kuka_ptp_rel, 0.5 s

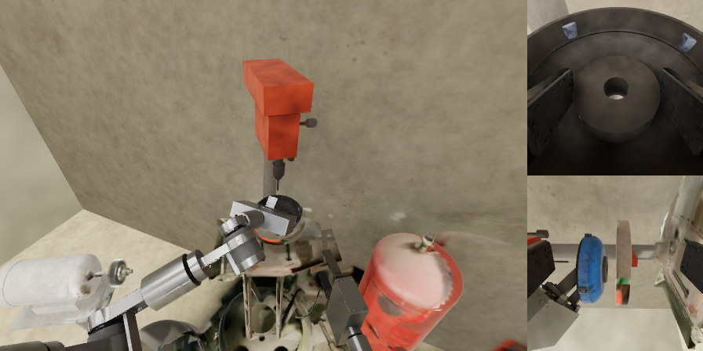R joints 86 -90 -106 -89 52 -8 37, 489 -181 1057, 98 17 0, 0 -1 -100, 94. L joints -119 -107 151 -84 16 70 -42, 648 -50 1112, 72 -36 -59, -44 -90 1, 61. Torso joints 400. Base. Camera 56 -2 1692, 81 0 -59, 0 -100 0

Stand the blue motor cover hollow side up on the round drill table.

R: GRIP(94.0)
L: PTP_REL {A1 -0.76, A2 -0.02, A3 -0.55, A4 1.68, A5 -0.55, A6 -1.32, A7 0.00}
L: GRIP(44.9)
